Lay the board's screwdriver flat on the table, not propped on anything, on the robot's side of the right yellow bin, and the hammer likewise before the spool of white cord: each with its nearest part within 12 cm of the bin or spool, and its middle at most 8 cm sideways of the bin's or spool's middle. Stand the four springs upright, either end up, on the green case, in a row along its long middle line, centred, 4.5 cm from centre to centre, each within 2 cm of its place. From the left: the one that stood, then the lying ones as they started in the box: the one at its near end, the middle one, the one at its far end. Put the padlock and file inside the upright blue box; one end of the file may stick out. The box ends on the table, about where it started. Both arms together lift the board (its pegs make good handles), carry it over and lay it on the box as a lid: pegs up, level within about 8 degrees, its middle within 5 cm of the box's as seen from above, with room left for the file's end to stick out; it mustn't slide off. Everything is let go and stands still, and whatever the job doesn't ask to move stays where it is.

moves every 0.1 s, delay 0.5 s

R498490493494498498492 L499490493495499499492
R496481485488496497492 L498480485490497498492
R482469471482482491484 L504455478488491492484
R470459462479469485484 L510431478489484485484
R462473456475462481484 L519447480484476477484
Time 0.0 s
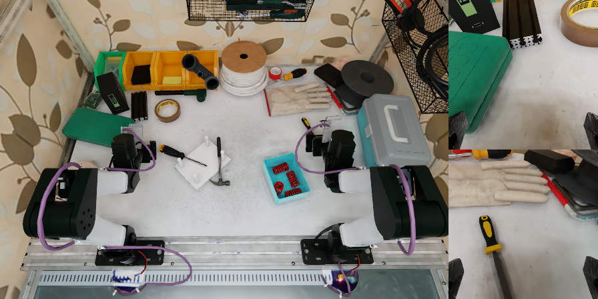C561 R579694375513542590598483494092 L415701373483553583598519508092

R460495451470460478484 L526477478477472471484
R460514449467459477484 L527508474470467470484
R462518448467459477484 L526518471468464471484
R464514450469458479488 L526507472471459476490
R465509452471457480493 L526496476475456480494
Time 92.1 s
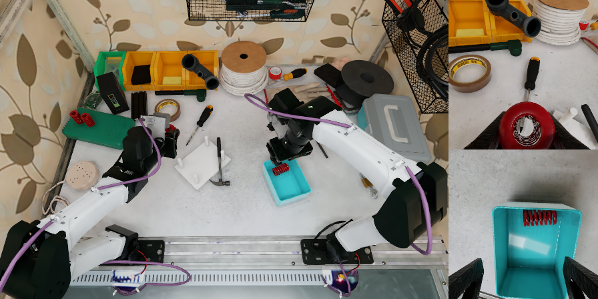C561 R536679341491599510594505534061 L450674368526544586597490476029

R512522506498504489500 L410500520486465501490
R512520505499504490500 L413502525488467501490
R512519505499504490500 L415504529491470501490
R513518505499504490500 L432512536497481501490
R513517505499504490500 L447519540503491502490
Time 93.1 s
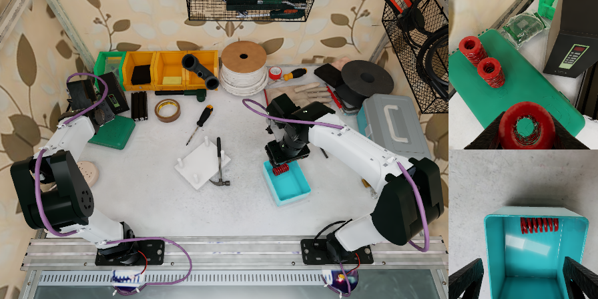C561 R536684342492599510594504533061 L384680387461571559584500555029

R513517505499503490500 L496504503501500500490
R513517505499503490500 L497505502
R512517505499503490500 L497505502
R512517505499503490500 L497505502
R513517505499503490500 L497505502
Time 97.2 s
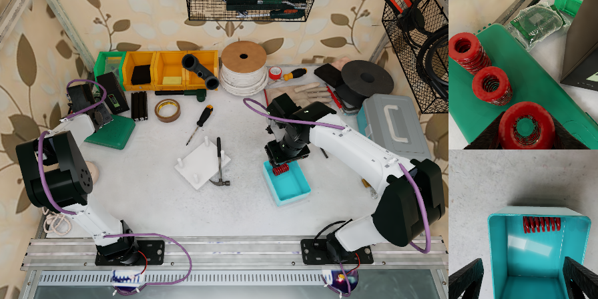C561 R536683342490599510594506533061 L378690392460572557582500557029

R513525507502505486500 L500513500500497500490
R512523504501504488500 L500504501
R508517502500503492500 L500502501500499500490
R506512500500503496500 L500503500500500500490
R505509499500502497500 L500503500
R504508498500502498500 L501503500
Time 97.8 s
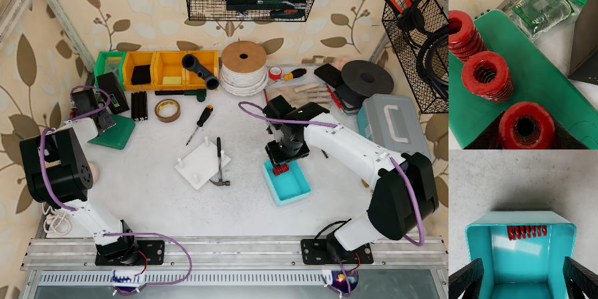C561 R538686344500599512595496532061 L378696391460572556581500558029

R504507499500502498500 L503503500
R504507499500502498500 L503503500
R504507499500502498500 L502503500
R504507498500502498500 L502503500
R504507498500502498500 L502503500
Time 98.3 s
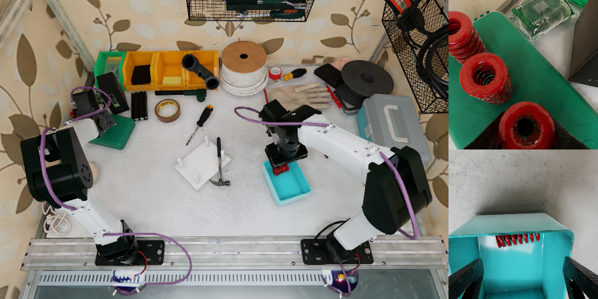C561 R540690345508599512594489531061 L378696392459571557581500558029

R504507498499502498500 L503503500
R504506498500502498500 L502503500
R504506498500502498500 L502503500
R504506498500502498500 L502503500
R504506498500502498500 L502503500
R504506498500502498500 L502503500
R504505499500502498500 L501503499
R502503500 L501503499
L500503499
L501503499
L500503499
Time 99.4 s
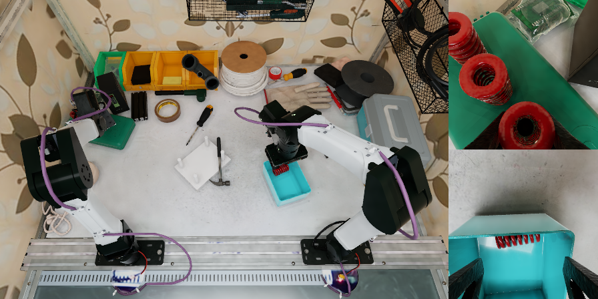C561 R540691345508599512595489530061 L378696392459571558581500558029

L501503499
L500503499
L501503499
R498508501500500501500 L501503498498500499519
R494515503501499503500 L501503498498500499519
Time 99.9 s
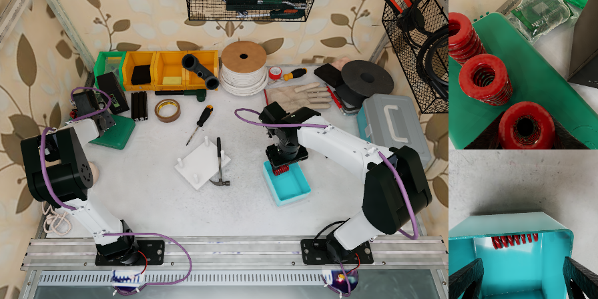C561 R541692345509599512595487529061 L378696392459571558581500558029

R493522502500499504500 L501503498498500499516
R491525502500498505500 L501502498
R491524501499498505500 L510490485497499499500
R491524501499498505500 L518480471494497498500
R492521500499498504500 L529461459496499499500
R494519499499498503500 L536441454500501500500
R494512498498498504500 L552435461510513501500
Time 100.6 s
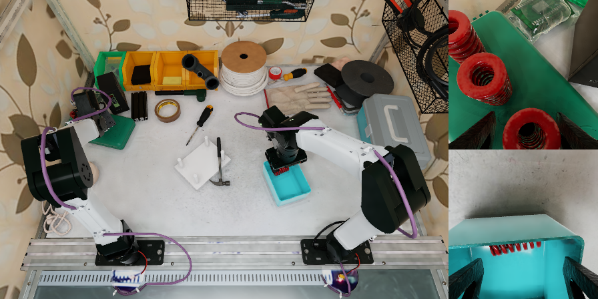C561 R541696345509599512595487529061 L378697392459571557581500558047

R493506498498498504500 L567442469517524501500
R493497501499498507500 L581464469518533500500
R494492503500498510500 L588476471518539500500
R493492503500498512500 L588478473519540500500
R492492502500497513500 L587476473520540500500
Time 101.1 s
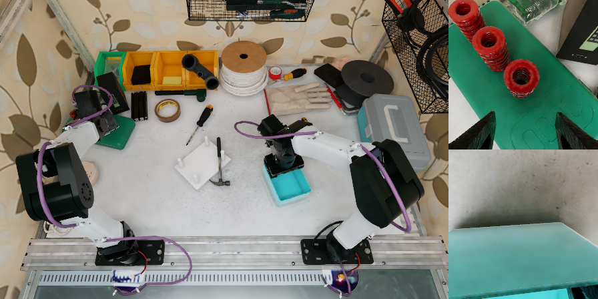C561 R541705344509599511595488529061 L386686383462572557583500556047

R493491502500498512500 L587473474522539500500
R494491502500498511500 L587472473523539499500
R496491502500498508500 L587471472524538498500
R497492502501498506500 L586469471525538497500
R498497501500499503500 L587472472524538496500
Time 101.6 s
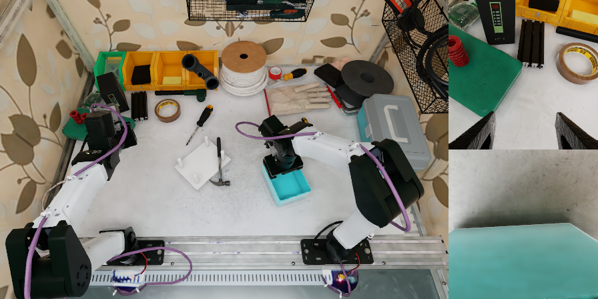C561 R539706343504599510595493530061 L416675369490559580598492519047

R498502499499499501500 L588474472523538495500
R498501499 L587474472523536494500
L586471471524535493500
L577467485522528491500
L568463500520520491500
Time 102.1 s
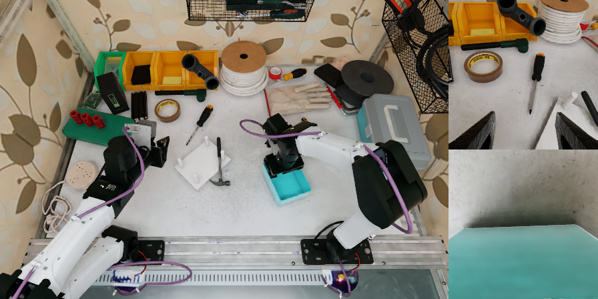C561 R539706343498600509595499531061 L446669358529541586596491472047

L547469514514509492500
L532470521511502493500
L518468515510500493500
L509474509508499494500
L501486503505500497500
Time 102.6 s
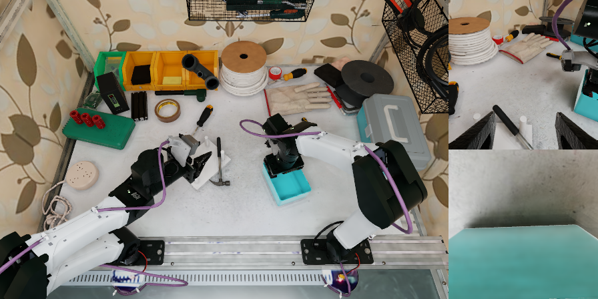C561 R539706343498600509595499531061 L483668346570524567569497428047

L497496501503500499500
L497497501
L498497500
L498496500
L498496500
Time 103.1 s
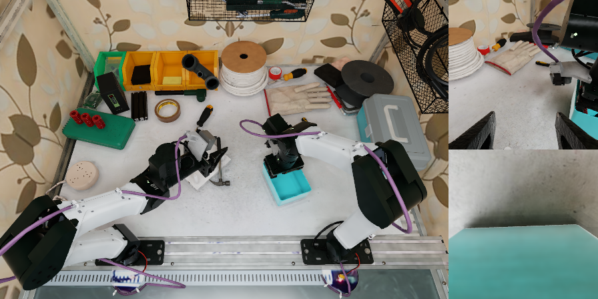C561 R539706343498600508595499531061 L492668350574521564566498425047

L498496500
L498496500
L498496500
L498496500
L499495500
L500494500
L501495500
L501495499
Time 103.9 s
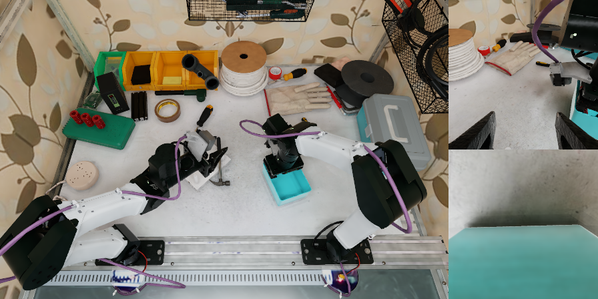C561 R538706343498600508595500531061 L492668350574520564566499425047

L500495500
L500496500
L500496500
R500500500501501500492 L501496499
R500500500501501500492 L501496499
R500500500501501500484 L501496499
R501500500500501499484 L501496499
R501500500500500499484 L501496499
R501500500500501499492 L500496499
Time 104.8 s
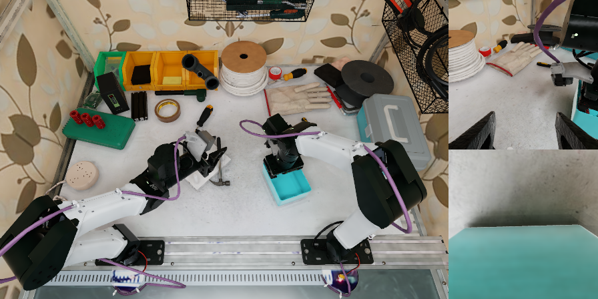C561 R538706343498600508595500531060 L491667350574519564566500425047

R501500500500501499492 L500496500
R503485497500501499492 L500496500
R504470495 L501497499
R508455488497501498490 L501497499
R509441484497501498490 L501497500
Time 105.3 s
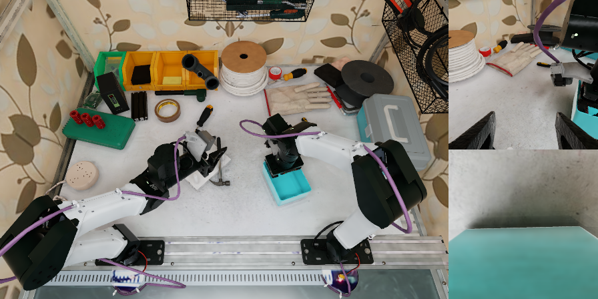C561 R538706343497600508595500531050 L491667350574519564566500425047

R505422482497499501490 L500497500
R501412478495498504490 L500497500
R483419487487492516490 L501497499
R466432495479487528490 L500497499
R455452503475484536490 L500498500
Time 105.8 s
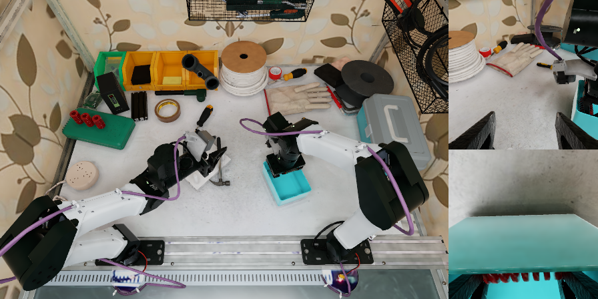C561 R539702342499600506595499532050 L491667350574519565566500425047

R450469508474483540490 L500497500
R447474508477484544490 L501498499
R445468510482485548490 L501498499
R446463517488488550490 L500498500
R448462523492491550490 L500498500
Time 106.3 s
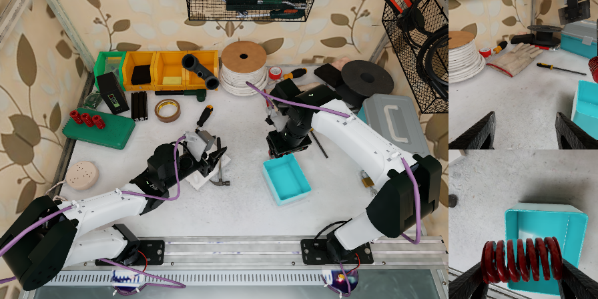C561 R534674343485599504593513536050 L491667350574519565566500425047

R449476515493493543490 L500498500
R450488507494494536490 L500498499
R460490497497496523490 L501498499
R469489490499498514490 L500498499
R479487487499498508490 L501498499
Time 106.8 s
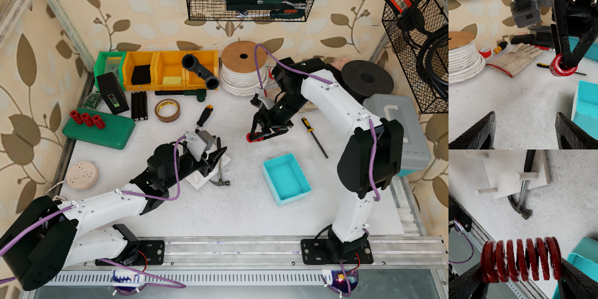C561 R516668354440576475566565538050 L491667350574519565566500425047

R488485489499499506490
R495491495499500503490 L500498500
R499502498499500499490 L500498500
R499501497 L500498500
R499500497 L501498499
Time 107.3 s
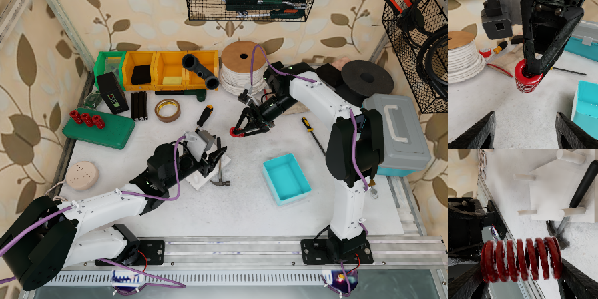C561 R503670357423556468545582536050 L491667350574519565566500425047

R499499497 L500498500
R499499497 L500498500
R499499497 L501498499
R499498497 L500498500
R498498497 L500498500
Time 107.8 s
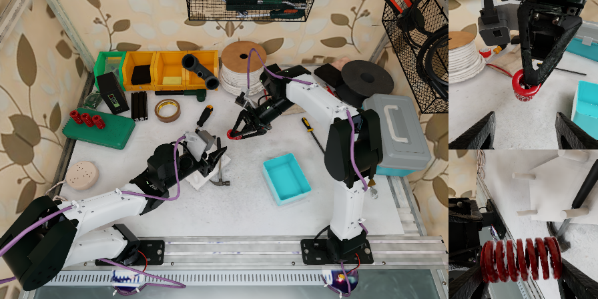C561 R502671356424556468545582536050 L491667350574519565566500425047

R498499496 L500498499
R498498496 L501498499
R499498497 L500498499
R499498496 L501498500
R498498496 L500498500
R498498496 L501498499
R499498497 L511489510506498497500
R499498496 L522479521513495495500
R498498496 L529487528511495496500
R499498496 L533491530508496497500
R498498497 L528488527506497496500
R499498496 L524488524504498497500
R498498497 L516489516503499497500
R499498497 L511490510503499498500
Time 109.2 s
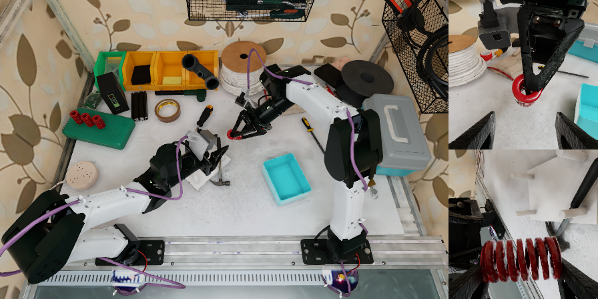C561 R502671356424556468545581536050 L494668352574517566566502425047

R499498496 L502500504501499500500
R498498497 L497509502499500502500
R498498497 L497510501
R498498496 L498510501
R499498497 L499508501
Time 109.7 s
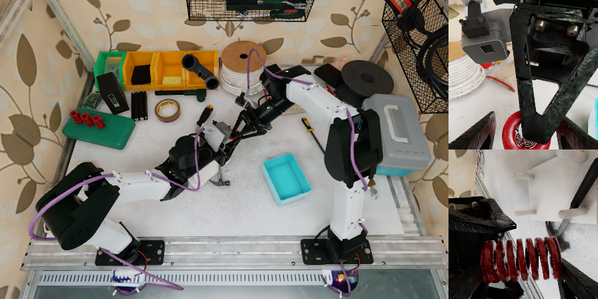C561 R502671356424556468545581536050 L502669360573514567567504426047

R498498496 L499507501
R498498497 L499506501
R498498497 L499507501
R499498497 L499507501
R499498497 L499506501
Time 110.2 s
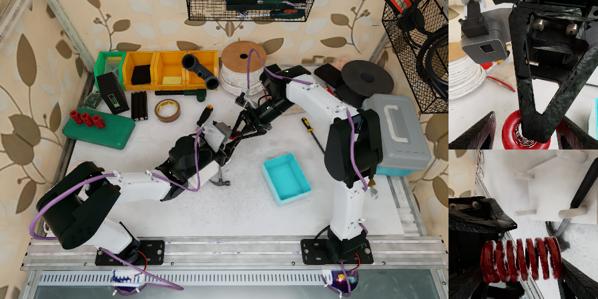C561 R502671356424556468545581536050 L502669360573514567567505426047

R498498496 L499506502
R498498496 L499506502
R499498497 L499506502
R499498497 L499506502
R499498496 L499506502
R498498496 L499506502
R498498496 L500506501
R499498497 L500505500
R499498496 L501503500
R499498496
R498498496
R498498496
R498498497
R499498497
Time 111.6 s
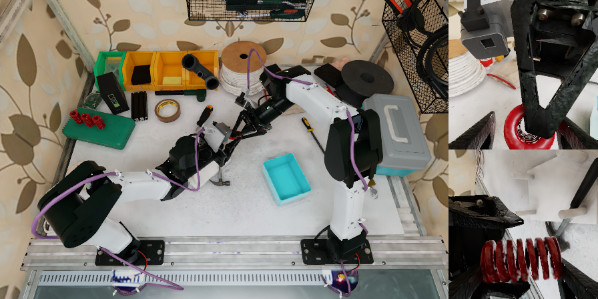C561 R502671356424557468545581536050 L502670360573515567567505426047

R499498496
R498498496
R499498497
R499498497 L500500500500500500492
R498498496 L500499500500500500492
R498498496 L500499500500500500484
R498498497 L500500500500500500484
R499498497 L500499500500500500484
R499497496 L499499501500499499484
R499498496 L499499501499499499492
R499497496 L499499501499499499492
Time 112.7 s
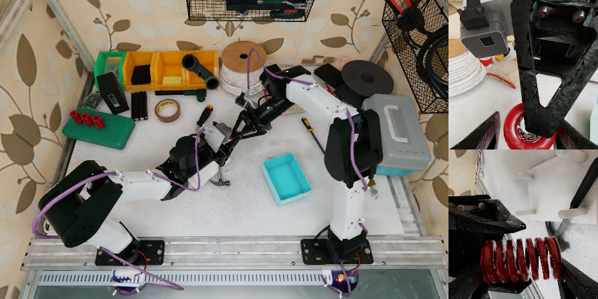C561 R502671356424557468545581536050 L502671360572515567567505426038

R499497496 L499499501499499499492
R499497496
R499498496
R499497496
R499497496
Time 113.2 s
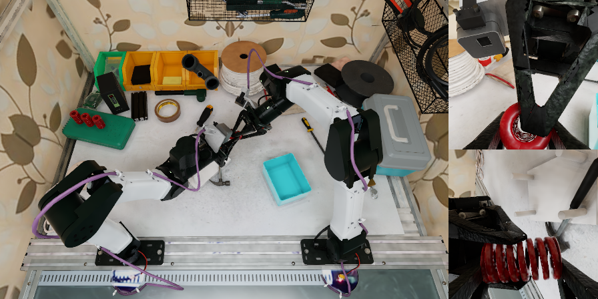C561 R502671357424557468545581536050 L502671360573516566567505426030

R499498496
R499498496
R499498496
R499498496
R499498496
R499498496
R499498496
R499498497
R498497497
R498498497499499501514
R498498498499499501509
R498497498499499501507
R498497498 L500497501
R498497499 L500495500503500500490
R498497500 L501495500504500500490
R498497500 L501495500504500500490
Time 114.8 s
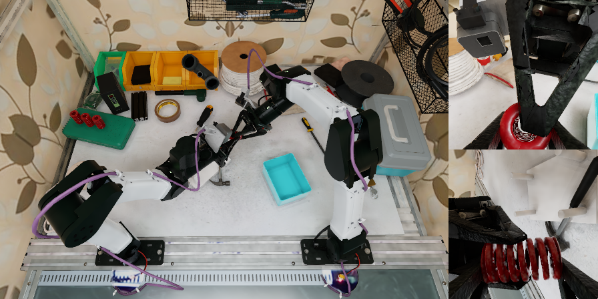C561 R502671356424557468546581535056 L502671360573516566567503426030

R514487504500500500500 L501495500503501500490
R530476509500500498500 L501495500503501500490
R554476509502511491500 L501495500503501500490
R574480508504523483500 L500498500503500501490
R585493493503533476500 L484504496498497503490
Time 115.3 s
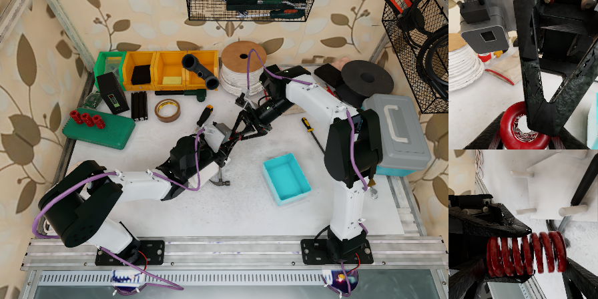C561 R502671356424557467546582535059 L502672360572517567568502426030

R586495483504538472500 L468510492493494504490
R581499481505540471500 L436517499486481506490
R580506483504541471500 L412519508480469507490
R579512486502543472500 L405509518480462505490
R580514487501545473500 L405503521480461504490
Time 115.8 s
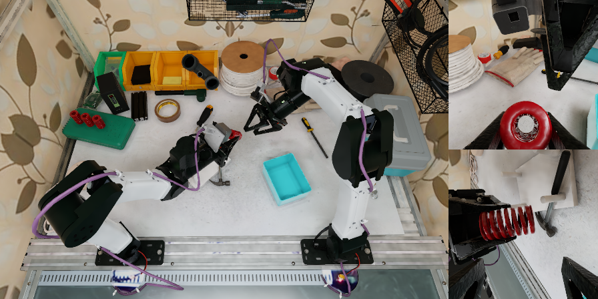C561 R516668358426562474556578528059 L502671360572517567568502426030

R579512487502546474500 L408507518479462504490
R578509486503546475500 L409507517479463504490
R578508486504546476500 L410510517478463504490
R578507486504547477500 L410517516477463504490
R577507486505547478500 L410516515478462503490
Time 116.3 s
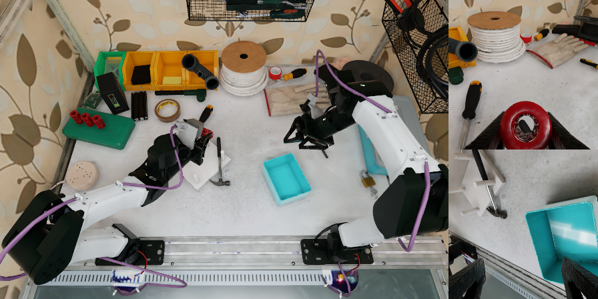C561 R545667346445583505583555496059 L476672363550529582586495449030

R577506486506548478500 L411515515478462502490
R577504487508548478500 L411511514480462502490
R578502487509548478500 L412505515483463502490
R578504490511547479500 L415505520486466502490
R578506492512546479500 L418508525488469501490
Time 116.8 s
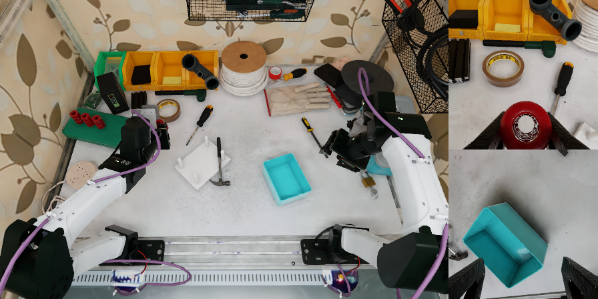C561 R570671337476594526581534452059 L440673372506550586600491499030

R561524499508535483500 L436516532494481501490
R545539506505524488500 L453522538500492501490
R526540509502513492500 L473529526501499501490
R516533509501507494500 L485528518500502501490
R514514509503505494500 L494515512501503502490
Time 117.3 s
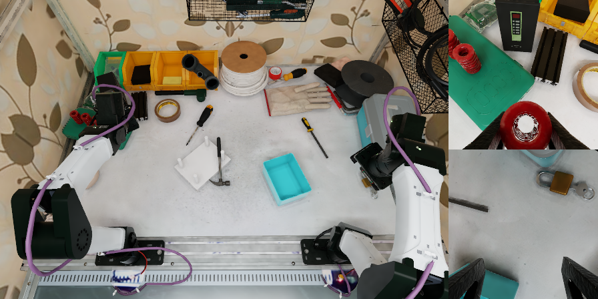C561 R594675329512593534550524417059 L406676380468567567588496547030

R514502507503505493500 L499507507500503502490
R512497507503504494500 L501509501499503501490
R511496505502503494500 L502513497497503501490
R510497505502503494500 L502513497497503501490
R510497504502503494500 L502512497497503501490
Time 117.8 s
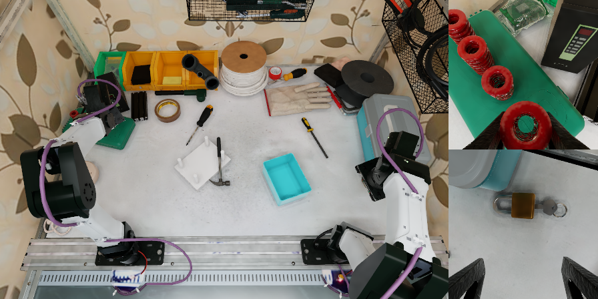C561 R602691327523593528533519408059 L390686388459571557580498560030

R511497504502503494500 L501509500497503501490
R511497503501503494500 L501508500498503501490
R511497503501503494500 L501508500498503501490
R511497503501503494500 L501508500498503501490
R511497503501503494500 L501508500498503501490
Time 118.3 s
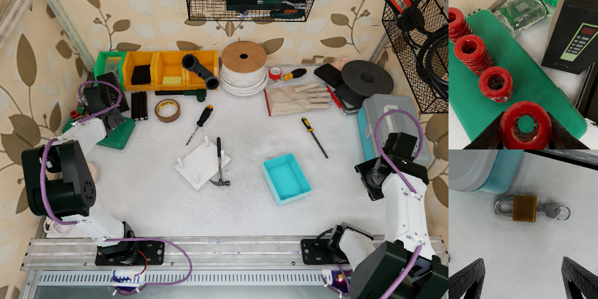C561 R602691327524593529532520408059 L389688388459571557580498560029

R511497503501503494500 L501508500498503501490
R511497503501503494500 L501507500498503501490
R510497503501503495500 L501505500
R507498502501503496500 L500502500
R504499501
R502499501
hold
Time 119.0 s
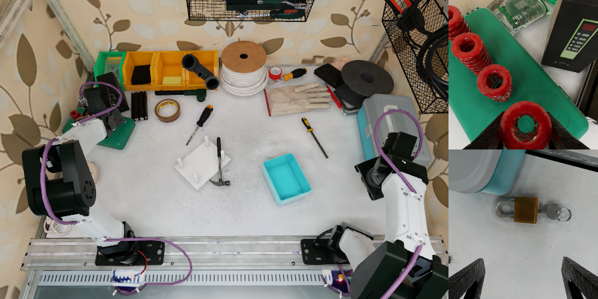C561 R603691328525592529533520408059 L390689388459571557581499559029

hold
hold
R500499504499488499492 L498503505500499499490
R498497508498476497492 L496505509502498499490
R500491514497463493484 L497512507501498499490
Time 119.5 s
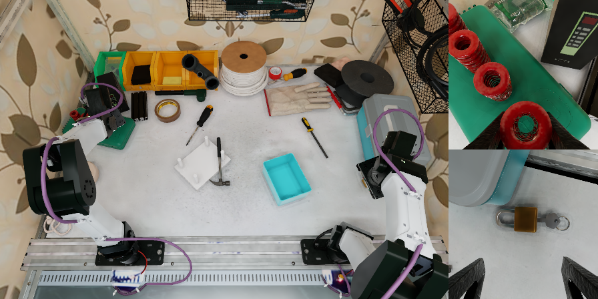C561 R605691329529591529531520407059 L390690388460571557582500558029

R501485519497454489484 L499514504500499499490
R502484520497450487484 L500508502
R502483521498448486484 L500504500
R501485521498447485484
R501487520498447484490
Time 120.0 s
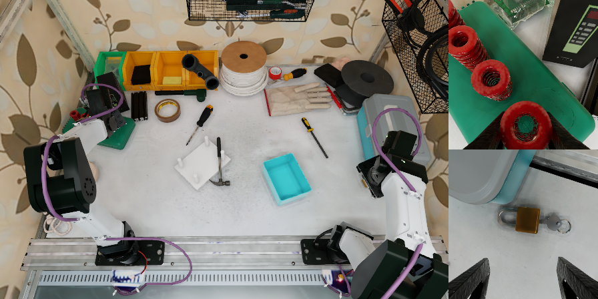C561 R605691329528591530541517410050 L389692388460572556582500558029

R500487520499447483500
R500486520500447483500
R501485520502448483500
R501485520503450483500
R501485519504456485500
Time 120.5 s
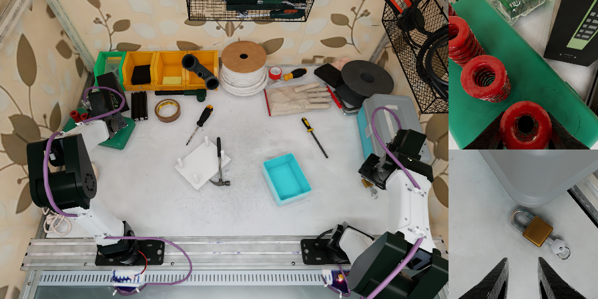C561 R605690333522591536582503443021 L389695389460572556582500558029

R500486518504461486500
R500486516504471490500
R501486513505479493500
R502487511505488497500
R502487510505493499500
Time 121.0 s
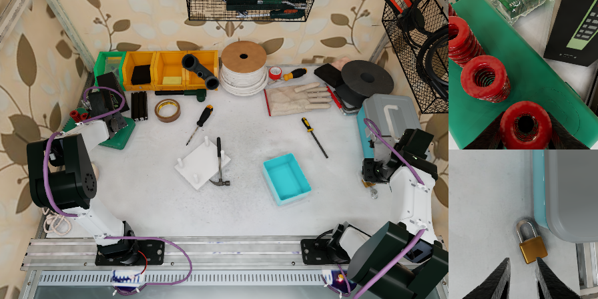C561 R606690336515590541599485496020 L389695389460572556582500558029

R499495505503497501500
R496502501500499502500
R496502501
R496502500
R497501500
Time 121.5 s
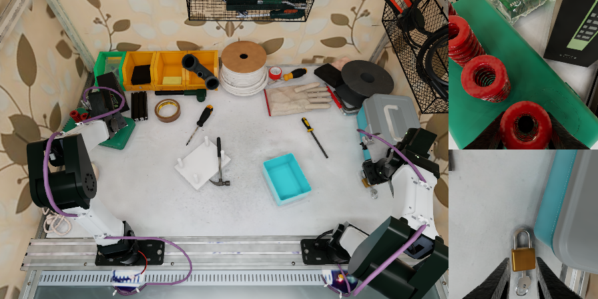C561 R606689338512589544594476523020 L389695389460572556581500558029

R496501500
R496501501
R496501501
R496501501
R496501501
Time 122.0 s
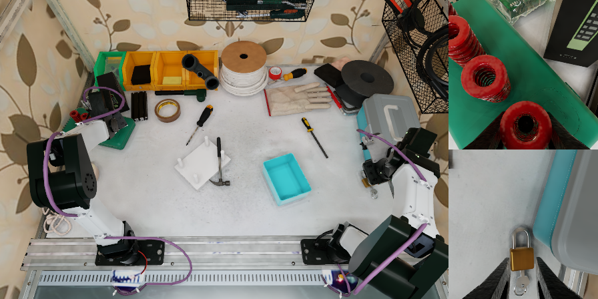C561 R606690338512589543594476524020 L389695389460572556581500558029

R496501501
R496501501
R496500501
R497500502
R497499502
R498499501
R498499501
R498499501
R498499501
R498499501
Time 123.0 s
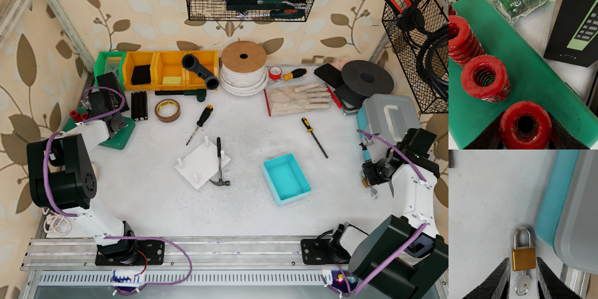C561 R606690337512590543594476524020 L389695389460572556581500558029

hold
hold
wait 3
R508500499510492502527 L500501499499500500519
R515500498520484504527 L500501499499500500519
R523516495519487503518 L500501499499500500516
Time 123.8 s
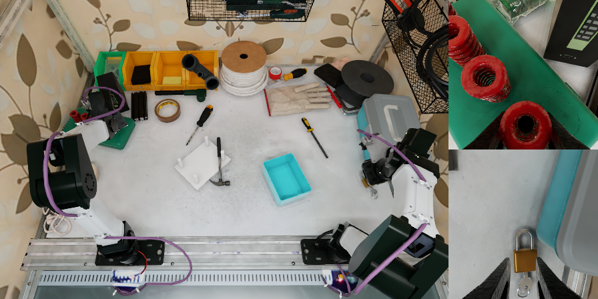C561 R605690338511589544594477524020 L389695389460572556581500558029

R525527498514491499500
R514533505508492497500 L508490485497499500500
R508533506504494497500 L515480470494497500500
R507525504504497496500 L524464455494497500500
R507521503503498497500 L529448446496496501500
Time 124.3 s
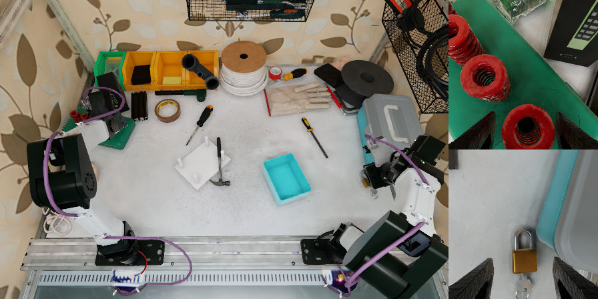C561 R608692335506586550595480524046 L389695389460572556581500558047

R505513502502499498500 L544450445496500501500
R504506501 L554463445494503500500
R503502501500500498500 L566481450491507499500
R502502500499501498500 L571491454489508498500
R501502499 L572493458490509498500
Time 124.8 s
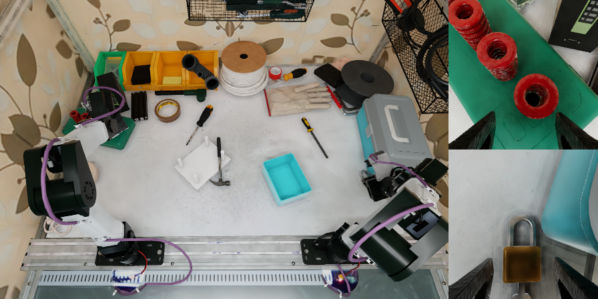C561 R611704334500584555594482528046 L391693384460575552580502559047

R502502498 L572490460491509497500
R502502498 L572490464491509498500
R502502498 L572492466491509498500
R502502498 L574495464490509498500
R502501498 L575500461487510497500
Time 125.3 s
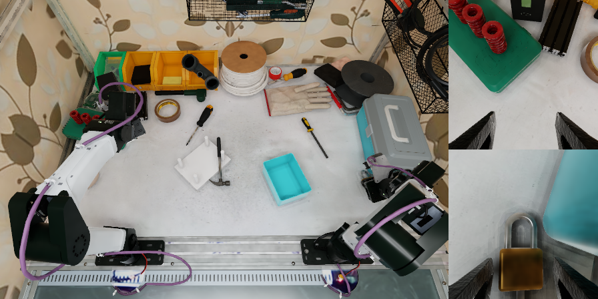C561 R612708334500583555594481528046 L418677368468577555587501549047

R502501498 L575498460488510497500
R501501499 L575494461489511497500
R501501499 L577494464490512496500
R502501499 L578496467491513496500
R502501498 L561514481494511497500
